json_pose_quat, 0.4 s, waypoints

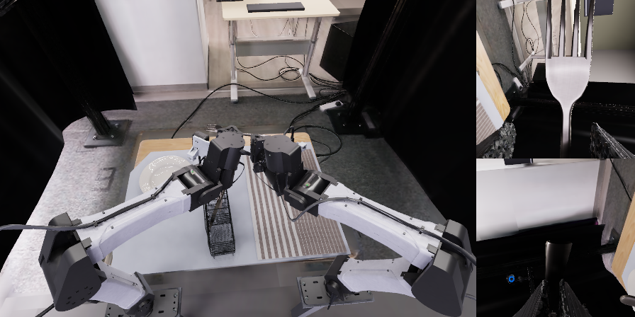R 340 -68 328, 95 23 -22, -23 5 -97, 9. L 358 -3 324, 95 -17 -26, 23 -16 96, 53. Camera -125 11 815, 63 -4 -78, -8 -100 -1
{"right": {"position": [0.340, -0.068, 0.328], "rotation": [0.510, -0.586, 0.515, -0.362], "gripper": 0.009}, "left": {"position": [0.358, -0.003, 0.324], "rotation": [0.444, 0.636, 0.472, 0.418], "gripper": 0.053}}

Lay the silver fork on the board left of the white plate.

{"right": {"gripper": 0.000}, "left": {"position": [0.363, -0.003, 0.334], "rotation": [0.457, 0.630, 0.465, 0.421], "gripper": 0.028}}
